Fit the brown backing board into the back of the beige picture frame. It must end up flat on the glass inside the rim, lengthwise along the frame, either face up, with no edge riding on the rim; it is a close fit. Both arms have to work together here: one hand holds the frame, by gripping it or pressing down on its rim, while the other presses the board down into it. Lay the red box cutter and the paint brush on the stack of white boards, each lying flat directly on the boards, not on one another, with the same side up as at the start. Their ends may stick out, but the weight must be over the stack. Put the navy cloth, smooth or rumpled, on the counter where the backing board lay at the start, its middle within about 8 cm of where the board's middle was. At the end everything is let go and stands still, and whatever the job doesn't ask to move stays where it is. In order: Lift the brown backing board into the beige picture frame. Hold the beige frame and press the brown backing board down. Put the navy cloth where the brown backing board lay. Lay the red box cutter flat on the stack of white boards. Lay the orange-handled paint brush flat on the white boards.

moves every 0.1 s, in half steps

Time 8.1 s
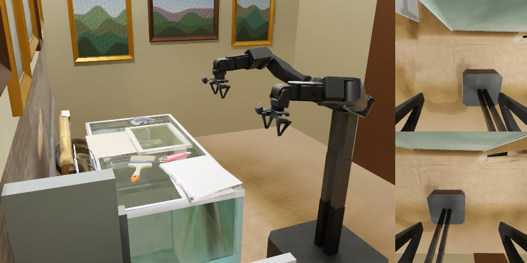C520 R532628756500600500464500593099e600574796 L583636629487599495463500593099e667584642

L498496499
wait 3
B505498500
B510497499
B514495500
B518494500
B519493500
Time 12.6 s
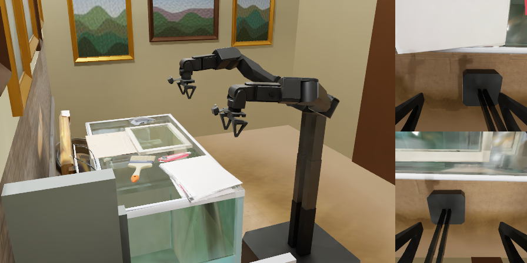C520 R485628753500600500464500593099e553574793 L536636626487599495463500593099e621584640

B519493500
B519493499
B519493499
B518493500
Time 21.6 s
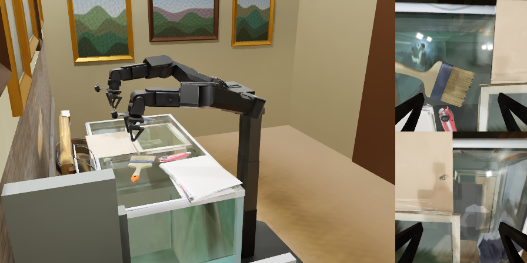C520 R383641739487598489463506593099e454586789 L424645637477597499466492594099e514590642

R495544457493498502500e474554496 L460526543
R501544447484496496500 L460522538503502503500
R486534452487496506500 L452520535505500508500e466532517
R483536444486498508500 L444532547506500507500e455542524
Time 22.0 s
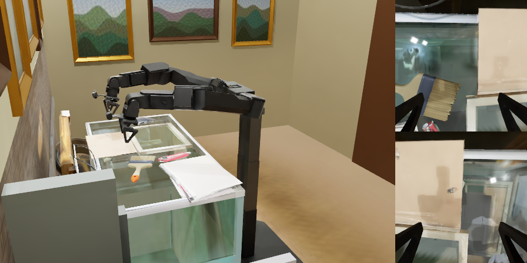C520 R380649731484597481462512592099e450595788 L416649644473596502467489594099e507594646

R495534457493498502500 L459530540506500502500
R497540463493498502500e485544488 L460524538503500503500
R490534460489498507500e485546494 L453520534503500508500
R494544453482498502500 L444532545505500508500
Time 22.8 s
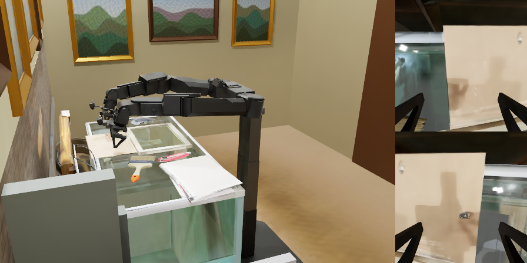C520 R376663720479594472460517590099e447607783 L400660657466594505469484594099e495605657

R504540482 L483544523e483538511
R504530491 L490542515506498502500
R503526493e495524502 L496540505
R505522493 L500528506
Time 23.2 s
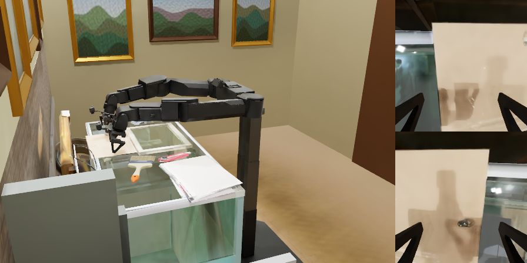C520 R376668720478594473459516590099e446611781 L398667659465594506469483594099e492610658

R511522489496500494500 L502524507
R505516493 L500522506
R505510493 L502520507
R505512493 L502522505
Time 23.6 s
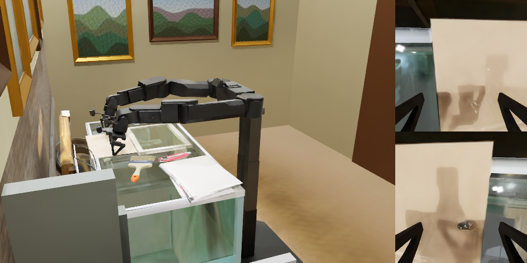C520 R376671720479594473460517590099e446613781 L398670659465594506469483593099e492612658

R505516491 L500520504
R505516491 L501518503
R505516491 L500518504
R505518493 L500518504
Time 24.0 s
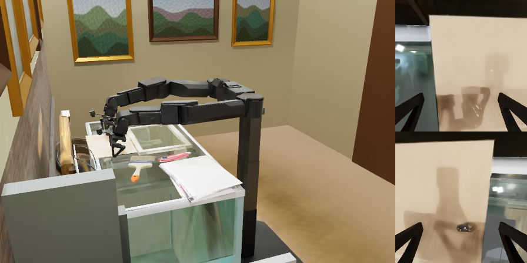C520 R376672719479594473460517590099e446613781 L398672659465594506469483593099e492613658

R507520492 L500518504
R507520492 L502516507
R508520495 L502516507
R508520495 L502516507
R509520493 L502516507
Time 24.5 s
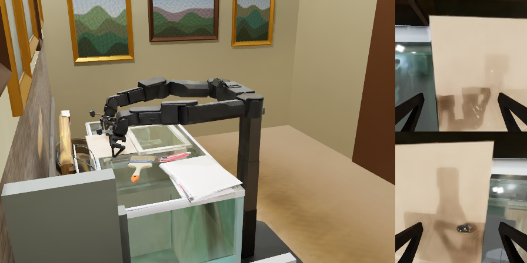C520 R376672719478594473460517590099e446613781 L398672659465593506469482593099e492613658

R509520493 L502516507
R508520495 L504516508
R508520495 L504516508
R508520495 L502516507
R508520495 L503516503
R508520495 L504516506
R510514491 L502512511
R511510487 L500510511
R512510485 L499510515
R513510482 L499510519
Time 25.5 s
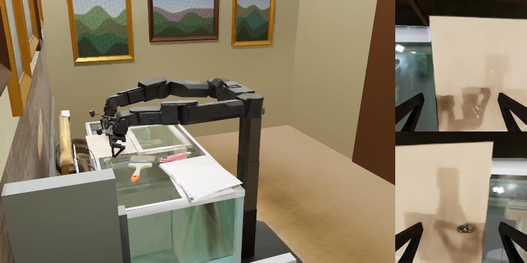C520 R375672719478594473461517590099e446613781 L398672659465593506468482593099e492613658

R516510480 L497510525
R517510477 L496510526
R517510477 L496510528
R518510475 L495510530
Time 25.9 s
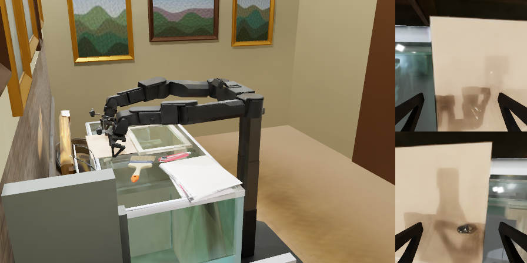C520 R375672719478594473462517591099e446613781 L397672659465593505467483593099e491613659

R519510471 L496510533
R522510470 L497510531
R523508466499494497500 L496506535503506499500
R526506460499494497500 L493504540503506499500
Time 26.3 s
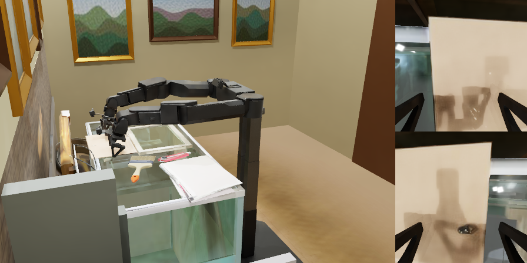C520 R375672719477594474463517591099e446613780 L397672660465593505467483593099e491613660

R527504457499492497500 L493504542501506498500
R530502456499492497500 L493502542
R521490467499494497500 L492490531
R517480478499494497500 L494478521
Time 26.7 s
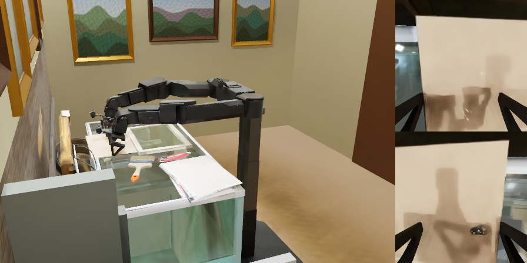C520 R377672716478594474462517591099e446613778 L396672663465594505467483593099e490613661

R513462477 L495462519
R511448476 L493444519
R508430473 L489428517
R506416472497496503500 L487414518500504504500
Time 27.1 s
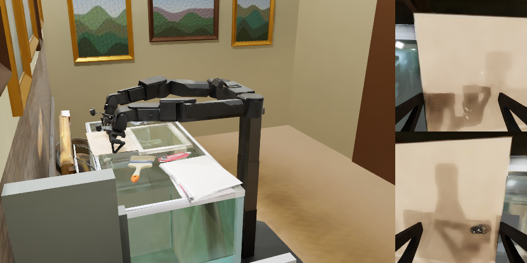C520 R378667716481595475462517591099e447611777 L397667664468594506467483593099e490611662

R506420472496496505500 L486418520500504506500
R509432471497494503500 L486428520500502506500
R509454476497494501500 L490450520
R510470474497496503500 L490464522
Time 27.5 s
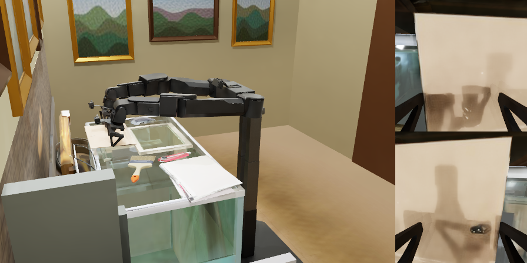C520 R377659715480594474462517591099e448606776 L396659663467594506467482593099e490607664

R511478476 L492472521
R513480477497494501500 L492474521
R513480477497494501500 L492474521
R513480477497494501500 L492474521
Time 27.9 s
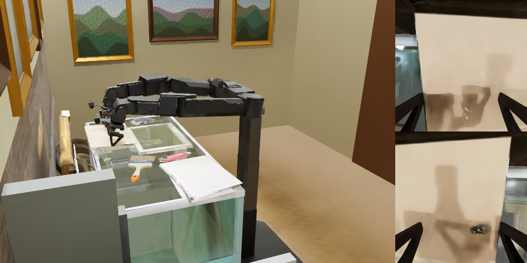C520 R377658715479594474463517591099e448606776 L396658663466594506467482593099e490607664

R512482479497494501500 L493476519
R512488479 L495486519
R512494479 L497494518
R511498481 L497498520
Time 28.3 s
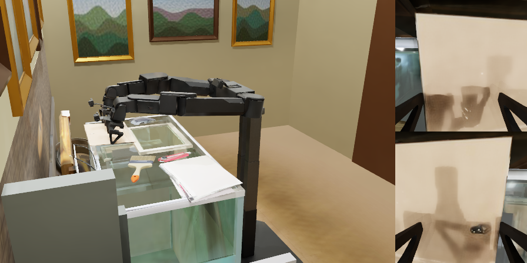C520 R377657715479594474462517591100e448605776 L396656663465594505466482593099e490605664

R511496481 L497498520
R529498485 L514498525
R546498492 L531498531
R573496500498490499500 L558496539501512498500
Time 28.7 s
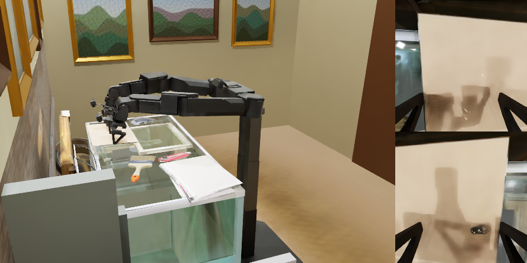C520 R380657716478594474465517592100e448604781 L399657664466594504464482592099e493605659

R584494504498490499500 L569496543500512500500
R592496505499488497500 L576498543502512501500
R592498505498490499500 L579502545503512499500
R577498501498488499500e495508552 L564500541501510498500
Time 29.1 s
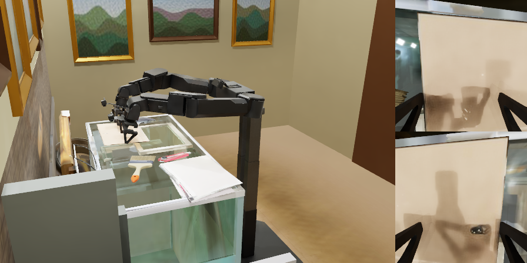C520 R394657720478594474464517592100e447602795 L412658668466594505464483592099e502603648

R578498504498488499500e496512550 L563498543500510500500e533512457
R581506505496492499500 L569498543501510503500e535516453
R589516508500488496500 L572506546506512502500
R590516504500488496500 L576524542501512496500
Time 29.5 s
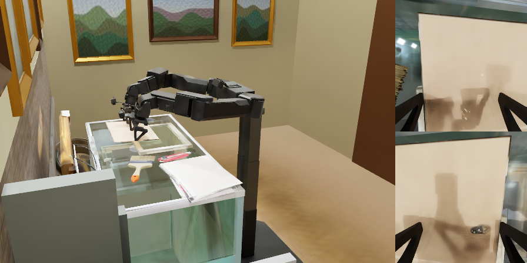C520 R405657724477594474464517592100e447603804 L424656672464593504465483592100e509603640

R589514508499490497500 L579522545503510497500
R585514506499490497500 L575518545503510499500
R587516507499490497500e495536530 L575518545503512499500
R589516508499490497500e494542528 L577520544503512499500e521534472
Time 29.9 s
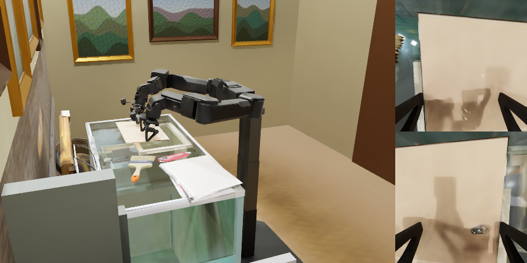C520 R418659728477594475465516592100e447606810 L436658676465593504464483592100e514605635

R582518503497488497500 L568518541503512499500e518536475
R572512501498488499500 L558518539503512499500
R560508499496490499500 L551512536503510499500
R556508498496490499500 L547510535503510499500
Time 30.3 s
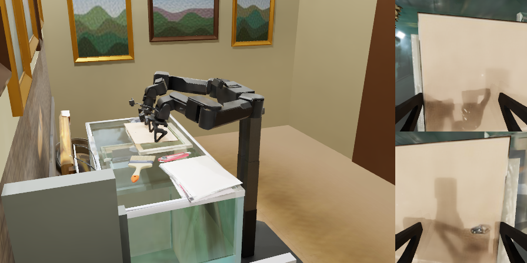C520 R428661731477594475465516592100e446610813 L446661679465594504464483592100e517609631

R548508497499490497500 L539512532503510499500
R539506493499490497500 L527508530502510501500
R533502491496490499500 L524506528502510501500
R533504491496490499500 L524506528502510501500
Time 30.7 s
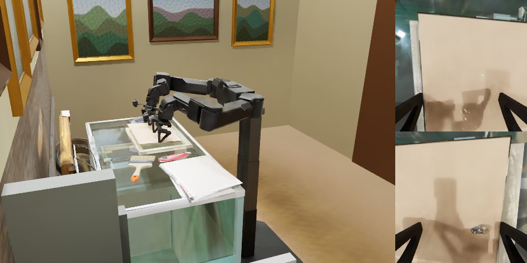C520 R432662732478594475464516592100e446611814 L450662680465594504464483592100e518610630

R535504492496492499500 L526508527504510500500
R533504491496492499500 L524508526504510500500
R533504491496490499500 L522506526502510501500
R533504493498490499500 L522506527502510501500
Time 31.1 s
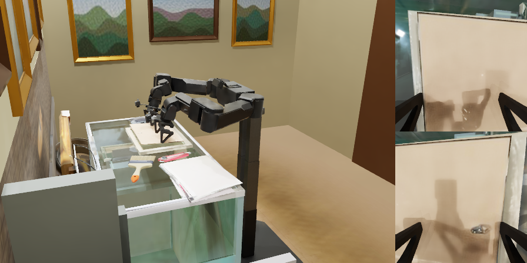C520 R435663733477594475465516592100e446612815 L453662681465594504465483592100e519611630

R528502489499490497500 L518504526503510499500
R522502487497490497500 L513504522503510499500
R518500486496492499500 L509502521502510501500
R518500487496492499500 L509502521502510501500
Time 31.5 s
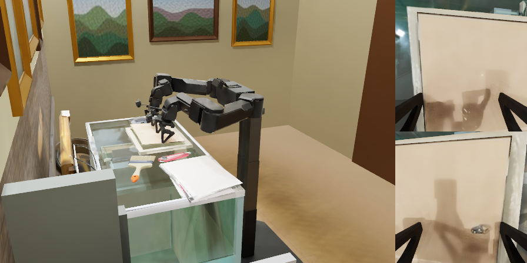C520 R435663734478594475464516592101e446613815 L453663681466594504465483592101e519612629

R518500486496492499500 L509502521502510501500
R518500487498492499500 L507502522502510501500
R518500487498492499500 L507502522502510501500
R518500486498490499500 L507502520502508501500
R521510484496488499500 L514512520502506501500
R523520485498486499500 L518520522502504501500
R524528488499488497500 L521528525504508500500
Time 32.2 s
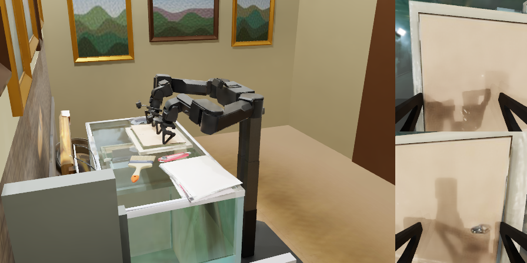C520 R436665733479594474463517591101e446614815 L455665681465594503463483591101e519614629

R522528487498490499500 L518524526504510500500
R519524488498490499500 L514518525502510501500
R519520488498492499500 L511514523502510501500
R512510496498492499500 L511510511502510501500
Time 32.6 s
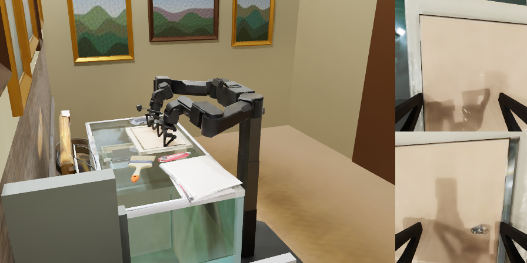C520 R437668733479594474463517591101e445617816 L455667681465594503463483591101e519616628

R509506505498490499500 L511506498502510501500
R501502515498492499500 L512504485502508501500
R495504524 L512504475
R494506521 L514504469
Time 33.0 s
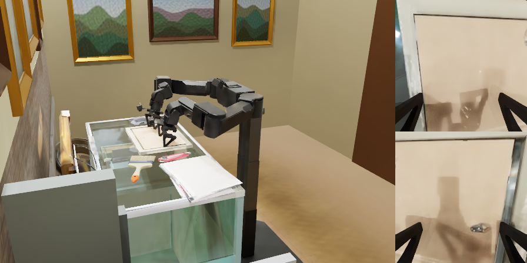C520 R437668734481594471458519589100e446617818 L456667682465593508469480593100e522616627

R494506517 L515504467
R494500517 L512498468
R491492518 L509494469498494499500
R488484521 L505488481498498499500
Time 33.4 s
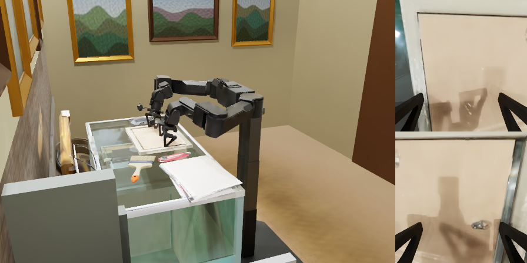C520 R438667734482594470457519588100e446616819 L457667681466594509470480593100e523615626

R485482524 L503482486497500501500
R483490528502506501500 L496486500
R486500527502506501500 L493494512498500499500
R488506525504506501500 L492498521
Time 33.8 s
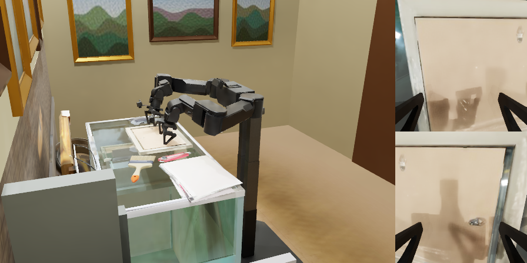C520 R437664735481593470457519588100e447614820 L457664683466594509472481594100e522614627

R490506522 L494498517498502499500
R490506522 L497498503
R488506521 L497498497
R487508523 L496500499499498502500
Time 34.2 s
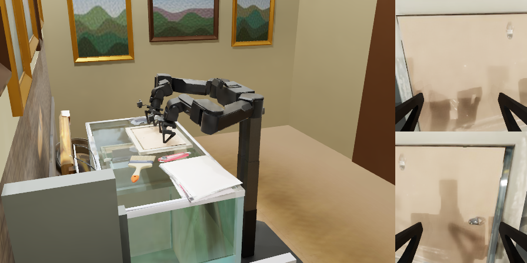C520 R437664735481593470456519588100e447614820 L456664687466594509474482595100e519613629

R487508523 L494502504
R486508525503506499500 L496504505
R489510524 L496506505501500498500
R487508523503506499500 L497506501
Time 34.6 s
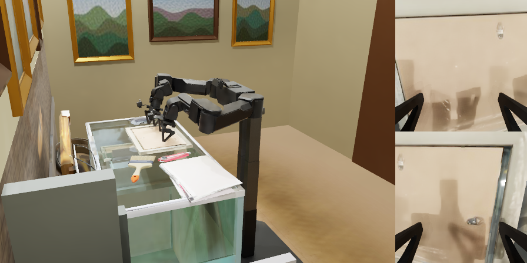C520 R437664735481593470456519588100e447614821 L455664689465593509476481595100e517613631

R490508522 L497506490
R488508521503506499500 L499506487
R488510521503506499500 L499506487
R492508516 L499506487
